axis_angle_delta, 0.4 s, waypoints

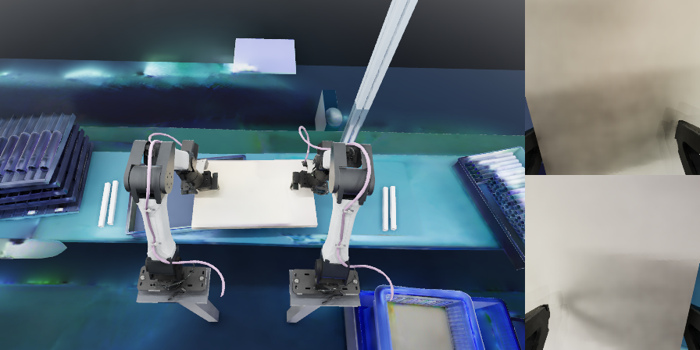R 361 -192 123, 9 32 -94, 4 -95 -32, 89. L 349 184 122, 12 -23 -97, 6 -97 23, 90. Camera -182 -28 1141, 51 0 -86, 2 -100 2

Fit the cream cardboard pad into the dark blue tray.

right position: 2.2 8.0 2.2; rotation: 0.47 -0.77 0.43 4.8; gripper: 9.0
left position: -0.7 3.8 1.4; rotation: -0.94 -0.31 -0.13 8.2; gripper: 8.9
